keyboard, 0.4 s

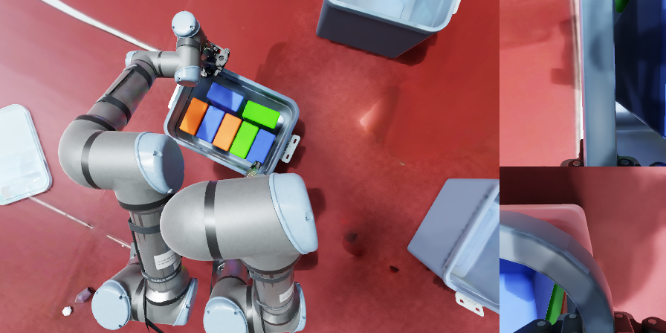R -57 963 -65, -22 97 10, -42 0 -91, 16. L -199 970 373, 8 100 -4, -43 0 -90, 17. Camera 1190, -6 100 -4, 100 6 0

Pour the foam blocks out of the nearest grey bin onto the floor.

R> r18 x16 L> r19 w1 x17
